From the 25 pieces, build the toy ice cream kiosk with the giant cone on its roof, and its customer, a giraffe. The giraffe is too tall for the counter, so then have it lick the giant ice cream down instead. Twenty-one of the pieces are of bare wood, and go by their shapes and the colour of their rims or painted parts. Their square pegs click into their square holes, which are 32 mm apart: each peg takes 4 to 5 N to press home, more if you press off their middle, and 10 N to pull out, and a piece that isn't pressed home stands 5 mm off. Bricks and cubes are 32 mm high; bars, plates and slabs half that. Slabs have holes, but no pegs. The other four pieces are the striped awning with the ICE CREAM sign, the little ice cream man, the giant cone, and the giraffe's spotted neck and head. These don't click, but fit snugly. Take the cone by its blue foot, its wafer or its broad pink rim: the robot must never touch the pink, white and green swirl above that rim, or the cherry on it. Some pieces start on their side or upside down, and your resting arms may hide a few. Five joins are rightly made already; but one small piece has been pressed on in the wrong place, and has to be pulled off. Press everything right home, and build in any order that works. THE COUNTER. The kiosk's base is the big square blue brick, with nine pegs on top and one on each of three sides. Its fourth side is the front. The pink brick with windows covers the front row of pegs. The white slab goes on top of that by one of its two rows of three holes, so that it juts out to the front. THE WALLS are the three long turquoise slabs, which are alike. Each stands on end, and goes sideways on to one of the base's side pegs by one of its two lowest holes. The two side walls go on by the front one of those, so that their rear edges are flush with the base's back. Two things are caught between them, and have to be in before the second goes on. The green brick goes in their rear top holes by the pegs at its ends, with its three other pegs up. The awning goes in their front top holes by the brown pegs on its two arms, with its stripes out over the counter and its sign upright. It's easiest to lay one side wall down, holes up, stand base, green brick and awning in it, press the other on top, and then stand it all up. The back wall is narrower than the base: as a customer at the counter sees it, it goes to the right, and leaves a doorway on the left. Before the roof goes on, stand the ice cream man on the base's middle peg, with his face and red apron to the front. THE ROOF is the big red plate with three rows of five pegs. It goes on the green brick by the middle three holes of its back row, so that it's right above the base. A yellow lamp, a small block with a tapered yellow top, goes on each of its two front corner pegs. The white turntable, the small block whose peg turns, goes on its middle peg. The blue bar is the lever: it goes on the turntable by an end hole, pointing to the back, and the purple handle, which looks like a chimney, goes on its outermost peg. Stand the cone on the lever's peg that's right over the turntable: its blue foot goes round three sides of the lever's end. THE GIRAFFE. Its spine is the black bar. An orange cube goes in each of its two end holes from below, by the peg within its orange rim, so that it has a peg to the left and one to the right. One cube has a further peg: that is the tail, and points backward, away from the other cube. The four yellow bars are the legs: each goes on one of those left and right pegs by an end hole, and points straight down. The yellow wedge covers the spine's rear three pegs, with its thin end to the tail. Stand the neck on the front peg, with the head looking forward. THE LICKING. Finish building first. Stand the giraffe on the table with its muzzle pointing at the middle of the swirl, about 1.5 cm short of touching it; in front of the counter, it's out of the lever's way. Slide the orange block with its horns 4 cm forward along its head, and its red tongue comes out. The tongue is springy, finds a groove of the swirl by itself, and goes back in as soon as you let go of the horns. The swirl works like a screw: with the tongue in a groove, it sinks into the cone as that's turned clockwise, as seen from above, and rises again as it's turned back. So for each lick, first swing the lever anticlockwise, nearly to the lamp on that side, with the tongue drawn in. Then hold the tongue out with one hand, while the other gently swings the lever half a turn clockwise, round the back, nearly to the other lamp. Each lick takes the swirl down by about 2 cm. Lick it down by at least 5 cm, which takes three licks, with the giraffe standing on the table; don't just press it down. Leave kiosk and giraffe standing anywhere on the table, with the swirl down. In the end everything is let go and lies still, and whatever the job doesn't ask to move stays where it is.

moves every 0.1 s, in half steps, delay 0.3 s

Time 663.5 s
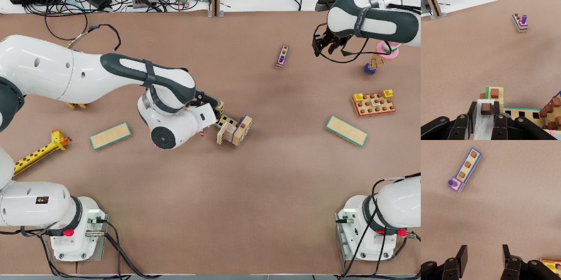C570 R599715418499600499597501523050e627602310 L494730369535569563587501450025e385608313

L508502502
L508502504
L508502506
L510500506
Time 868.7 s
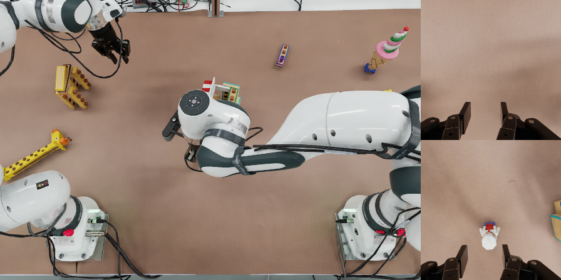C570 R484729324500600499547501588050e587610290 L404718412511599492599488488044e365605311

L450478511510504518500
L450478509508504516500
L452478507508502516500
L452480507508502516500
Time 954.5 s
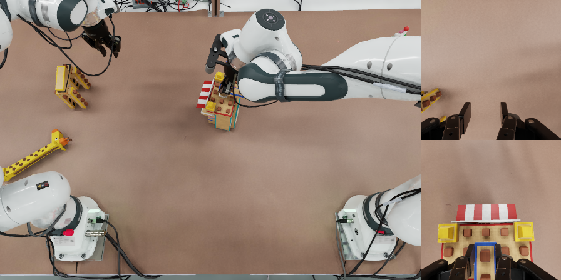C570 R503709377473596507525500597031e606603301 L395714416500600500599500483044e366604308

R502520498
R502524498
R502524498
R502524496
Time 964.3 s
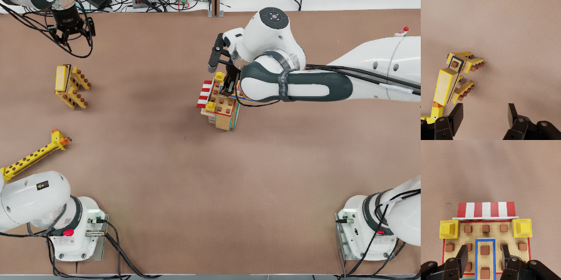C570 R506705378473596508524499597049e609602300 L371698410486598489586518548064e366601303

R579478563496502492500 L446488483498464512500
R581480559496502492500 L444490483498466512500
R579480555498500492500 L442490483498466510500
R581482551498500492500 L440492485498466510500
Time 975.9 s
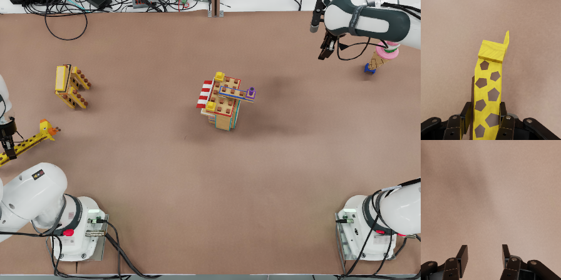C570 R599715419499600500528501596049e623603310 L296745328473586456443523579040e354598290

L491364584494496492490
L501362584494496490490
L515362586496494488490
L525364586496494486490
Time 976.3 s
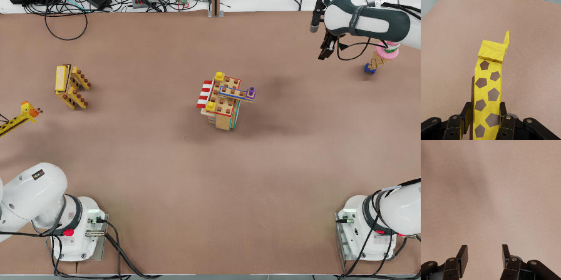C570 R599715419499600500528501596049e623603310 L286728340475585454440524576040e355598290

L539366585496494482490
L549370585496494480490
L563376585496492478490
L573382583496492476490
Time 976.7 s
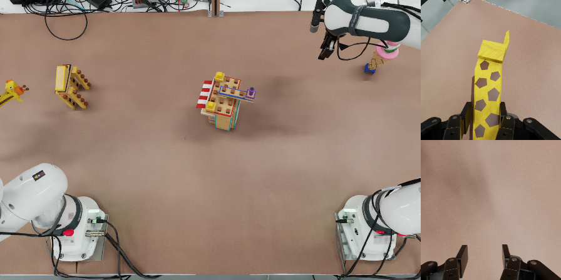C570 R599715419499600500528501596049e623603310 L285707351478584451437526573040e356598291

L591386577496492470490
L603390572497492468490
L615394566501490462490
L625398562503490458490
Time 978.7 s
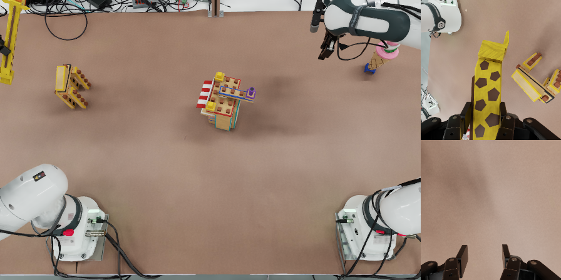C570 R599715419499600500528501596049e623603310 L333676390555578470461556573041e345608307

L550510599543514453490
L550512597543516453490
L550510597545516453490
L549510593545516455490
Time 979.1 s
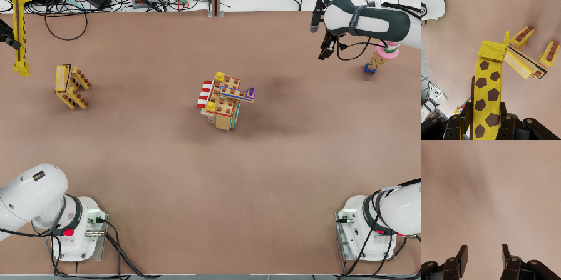C570 R599715419499600500528501596049e623603310 L337680401567571479473550582041e340613312

L547508591547516455490
L543506577545514459490
L537502565541514463490
L531504545530510472490
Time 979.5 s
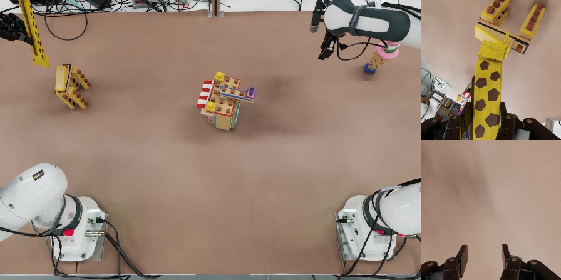C570 R599715419499600500528501596049e623603310 L342688412579560486487539591041e334620317

L530502530522506480490
L528496522518504486490
L528484518514502490490
L528480512514502490490
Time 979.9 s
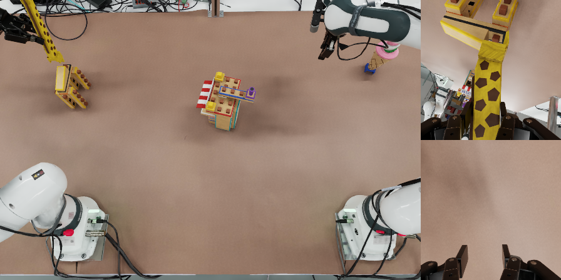C570 R599715419499600500528500596049e623603310 L344695418584552489495529596041e330626321

L528480506512502490490
L528484502512502490490
L528484500510502490490
L528486500510502490490
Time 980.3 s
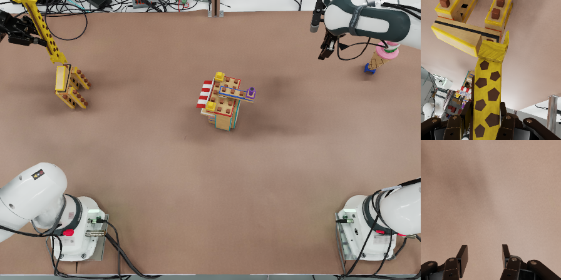C570 R599715419499600500528500596049e623603310 L344697418585552489495527596041e329628322

L528484498510502492490
L528482500512502492490
L528480500512502492490
L528476502512502492490
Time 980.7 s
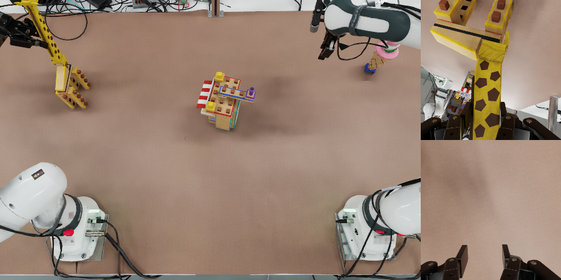C570 R599715419499600500528500596049e623603310 L344699417585551489495528596041e329628322

L528476502510502492490
L528476502510502492490
L528476502510502492490
L528476502510502492490
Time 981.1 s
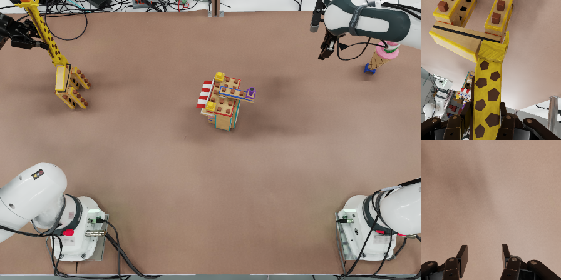C570 R599715419499600500528500596049e623603310 L344700417585551489496527596041e329628322

L528476502510502492490
L528476502510502492490
L524476502508502494490
L518478500506500496490
L508482498
L502484498
L502486498
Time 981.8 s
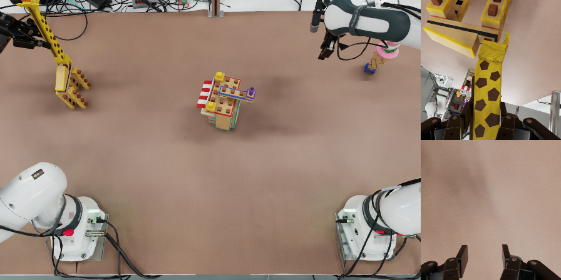C570 R599715419499600500528500596049e623603310 L347699418587549490498524597041e329627322

L502488498
L502488500
L502488500
L502490496
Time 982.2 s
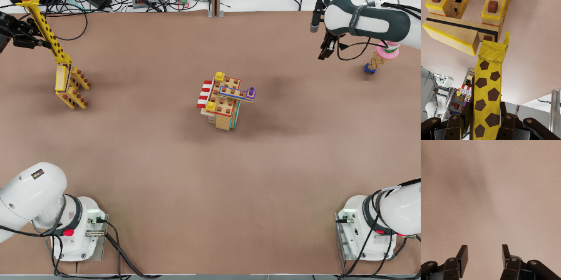C570 R599715419499600500528501596049e623603310 L347698418587549490498524597041e329627321

L500494492
L500498488
L500500486
L500498490
L502498490
L502498490
L502498492
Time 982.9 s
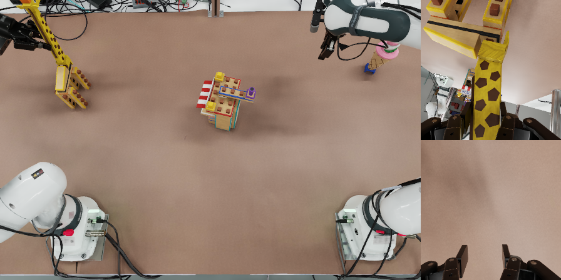C570 R599715419499600500528501596049e623603310 L347700416587548490498524597041e329626321

L502498492
L500494494
L500492496
L500490496
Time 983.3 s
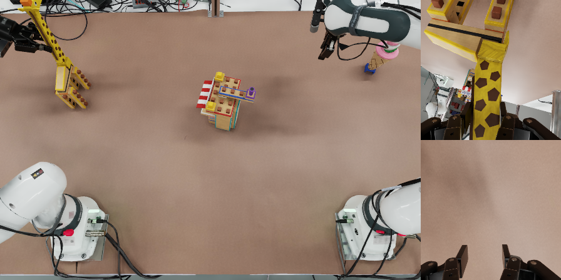C570 R599715419499600500528501596049e623603310 L347701415587548491498524597041e329626320

L500488498
L500488498
L500488498
L500490498
L500490498
L500490498
L500492498
hold
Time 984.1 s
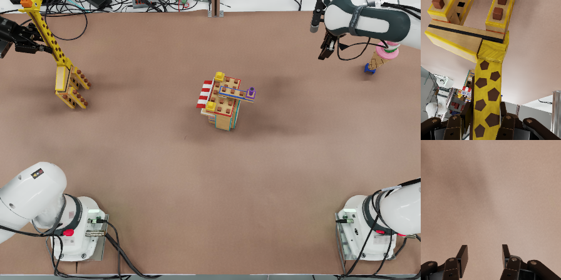C570 R599715419499600500528501596049e623603310 L347701415587548491497523597041e329625320

hold
hold
hold
hold
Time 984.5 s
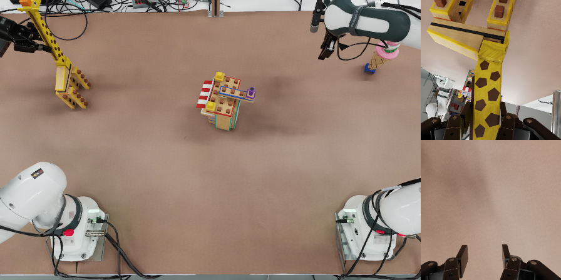C570 R599715419499600500528501596049e623603310 L347700414587549491497523597041e330624319

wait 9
L502506502500500498490
L502510502
L502512500
L502512500
L502510502
L500510502
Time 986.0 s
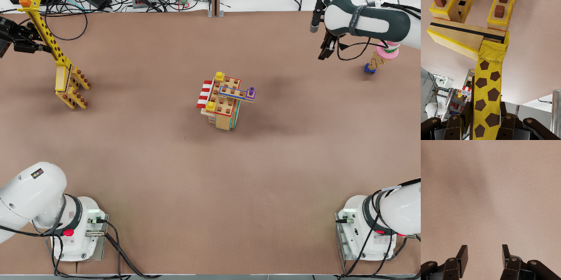C570 R599715419499600500528501596049e623603310 L347700414587548491497523597041e330624319

L500510500
L500510500
L502510500
L502510500
L502510500
L500510500
L500510500
L500508500
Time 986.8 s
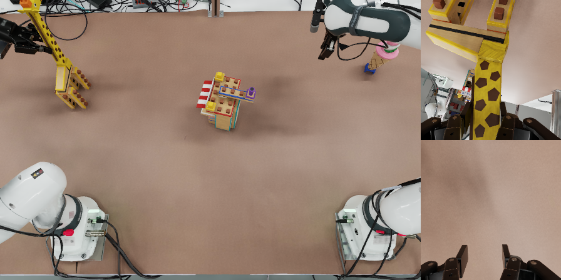C570 R599715419499600500528501596049e623603310 L347701414587548492497523597041e330624319

L500508500
L500508500
L500508500
L500506500
L500504500
hold
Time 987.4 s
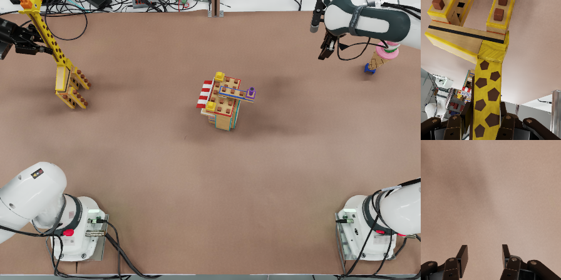C570 R599715419499600500528501596049e623603310 L347702414587548492497523597040e330625319

hold
L500500500
hold
L500502502
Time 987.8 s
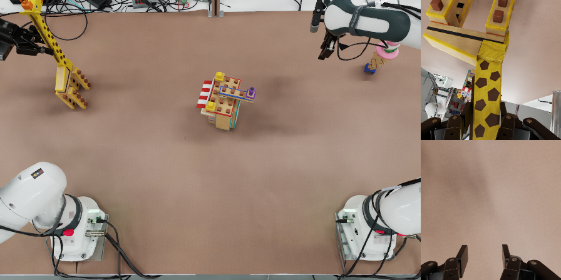C570 R599715419499600500528501596049e623603310 L347703414588548491497523597040e329625319

hold
L500504500
L500506500
L500508500
L500510500
L500514500
L500518502
L500522502
L500526500
L500530500
L500530500
L500528500
L500518500
L500510500
L500504500
L500504500
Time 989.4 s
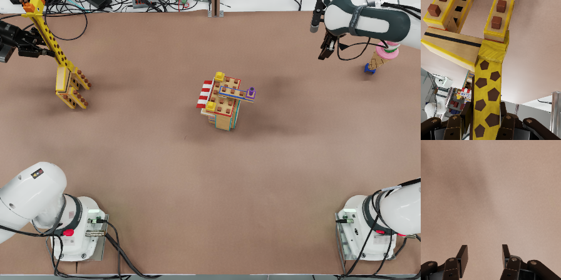C570 R599715419499600500528501596049e623603310 L347706414588547492497523597040e329626320

L500504500
L500504500
L500510500
L500516500
L500522500
L500528500
L500528500
L500528502
L500528502
L500528500
L500528500
L500528500
L500528502
L500528500
R512506504500500496513 L500520500
R522512508498498492514 L500512500
R546522517494498484513 L500502500500500500490
R564534525492496478500 L500494498
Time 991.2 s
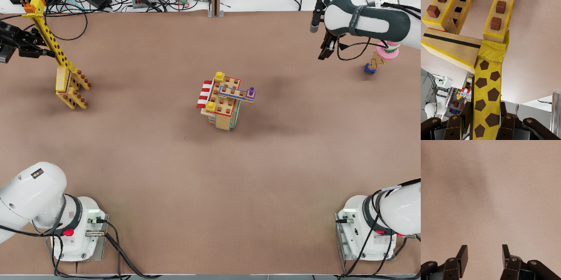C570 R599715419499600500528501596050e623603310 L347706414588547492497523597041e328626320

R577546533488498472500 L500494498500500500517
R583552543487498468500 L500494498500500500517
R579550547487498468500 L500494498500500500517
R579552549487500466500 L498494500500500500512
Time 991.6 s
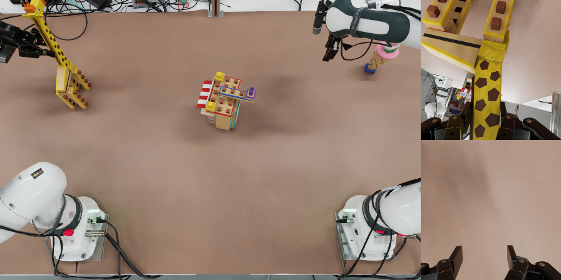C570 R606717420507600498526500597063e623604312 L347706414588547492497523597041e328626320

R579550549489502464500 L494492500
R577546547489502466500 L492492500
R577546547489502464500 L488488500
R579546547489502462500 L482484500
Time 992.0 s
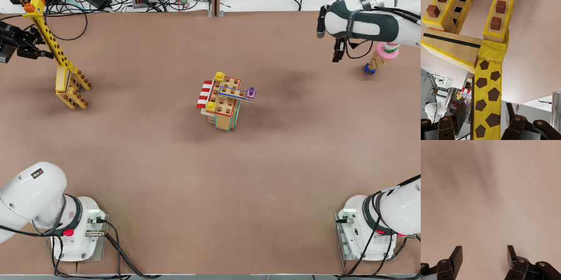C570 R619724424522597493524502597063e621609320 L347706414588547492497523597057e328626320

R577544547491502464500 L478482502
R577546547491502462500 L468478499
R581546547493502462500 L462476499
R579544545493502462500 L458476495
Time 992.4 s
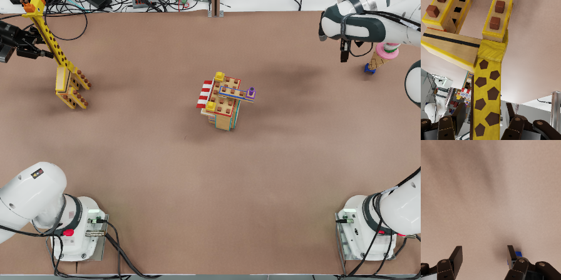C570 R631730428537592488524503597063e619616328 L347705415588547492497522597057e328626320

R581544545493502460500 L460478495
R577542543493502460500 L466482497
R571540541495502462500 L472488498494502498500
R551530533496502472500 L478492498494502498500
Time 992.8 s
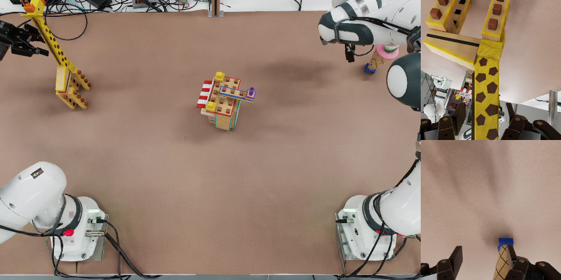C570 R643736433551585486524502597063e616624335 L342702415587548494496521598057e328627320

R544526529496500476500 L484494498494502498500
R538520523498500478500 L486494496494500496500
R536518519498502480500 L488494496492500496500
R530516514498502482500 L488494494492500498500
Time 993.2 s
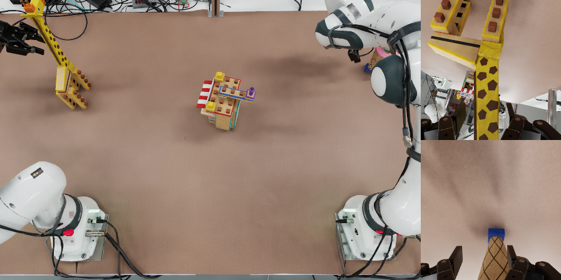C570 R651741437561577484524502597063e614632341 L340702415587548494496520598057e327627320

R528516512498502484500 L490492496492500498500
R524516510498502488500 L490492496494500498500
R524516508500502490500 L490492496494500498500
R522516508500502490500 L490492496492500498500
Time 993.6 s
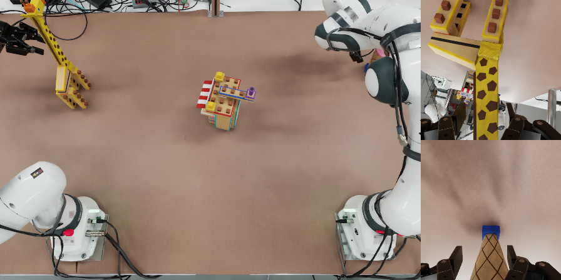C570 R655743438565574483524501597063e614635343 L340702415587548494496520598057e327628320

R522516508500502492500 L490492496492500498500
R520520508500502492500 L490492496492500498500
R518518508500500492500 L490492496492500498500
R514516510500500494500 L490494494492500498500
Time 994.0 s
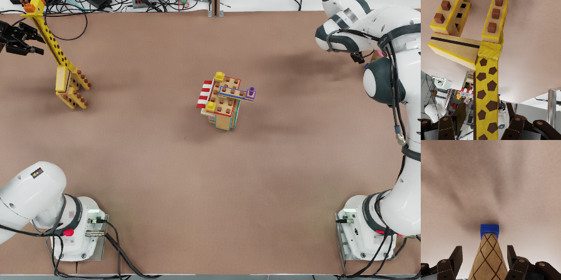C570 R657744438566573483524501597063e614637344 L340702415587548494496520598057e327628320

R512514512502500494500 L490496496
R510512512502500494500 L492498498
R510512512502500494500 L496500498
R510512512502500494500 L496498498
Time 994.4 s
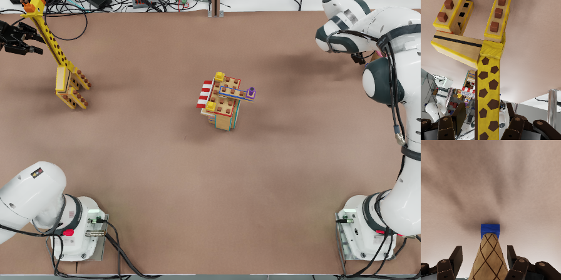C570 R658745437566573482524502597063e614637344 L339701415588548493496522597057e326628320

R510512512502500494500 L498498498
R510512512502500494500
R510512510
R508510508
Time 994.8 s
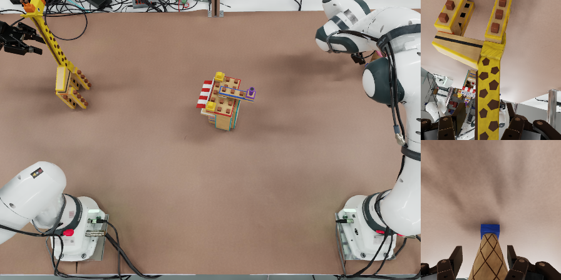C570 R658745438567572482524501597063e614638344 L339701415588547493496522597057e326629320

R506506506
R504500504
R502498504
hold
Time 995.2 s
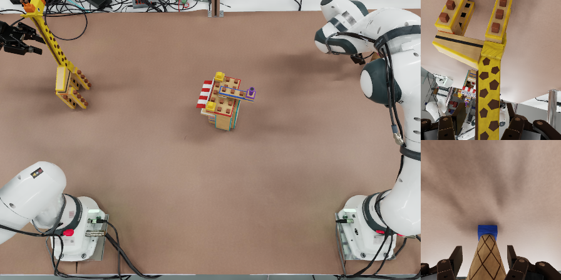C570 R659747438568571483524500597063e614639345 L339701415588547492496523597057e326629320

hold
hold
hold
hold
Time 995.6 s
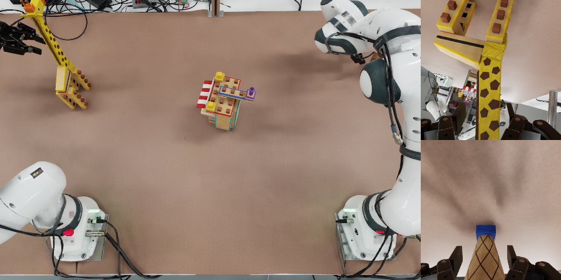C570 R659747439568571483524500597063e614640345 L339701415588547492496523597057e326629320

R506502496500502500500
R512504494500504500500
R526520488
R538536487
R544546485
R544548483
R530536484
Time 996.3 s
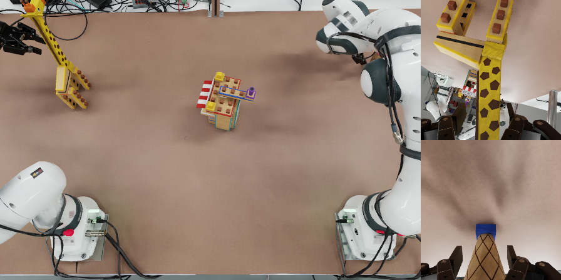C570 R662748438568571482526500597063e615641346 L339701415588547492496523597057e326629320

R522528484
R516520486
R514516486
R516514486
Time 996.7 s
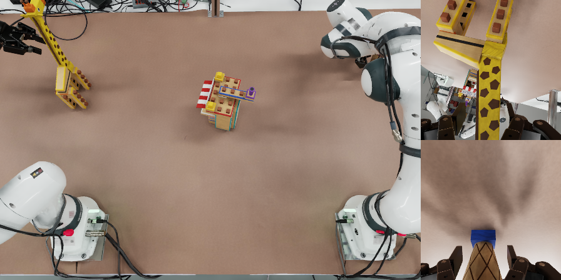C570 R669755437568571482526500597063e617643347 L339701415588547492496523597057e326629320

R516514488
R514512488
R512512488
R512512488
